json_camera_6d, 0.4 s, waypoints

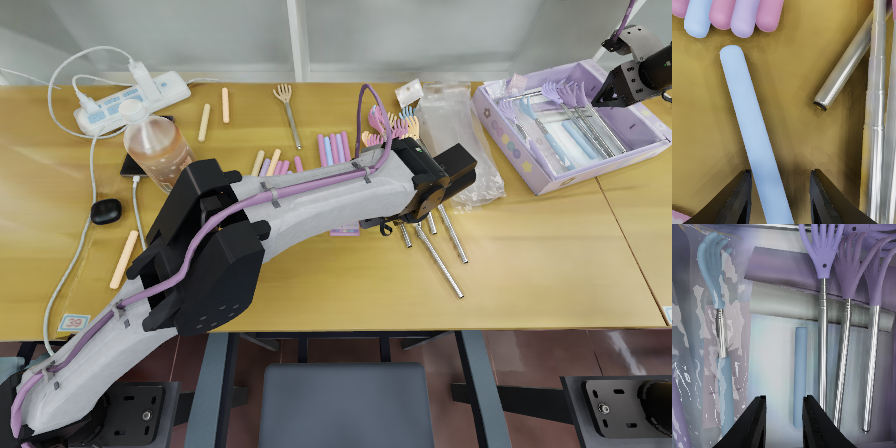R 512 -238 584, -6 7 100, 94 -32 8, 18. L 67 -42 596, -18 -7 98, 94 -30 15, 30. Camera 530, 1 -45 -89
{"right": {"position": [0.512, -0.238, 0.584], "rotation": [-0.327, -0.944, 0.051, 0.943, -0.323, 0.076], "gripper": 0.018}, "left": {"position": [0.067, -0.042, 0.596], "rotation": [-0.280, -0.953, -0.118, 0.943, -0.296, 0.154], "gripper": 0.030}}

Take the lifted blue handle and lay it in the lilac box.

{"right": {"position": [0.512, -0.238, 0.584], "rotation": [-0.327, -0.944, 0.051, 0.943, -0.323, 0.076], "gripper": 0.018}, "left": {"position": [0.070, -0.042, 0.599], "rotation": [-0.279, -0.953, -0.121, 0.942, -0.296, 0.156], "gripper": 0.000}}
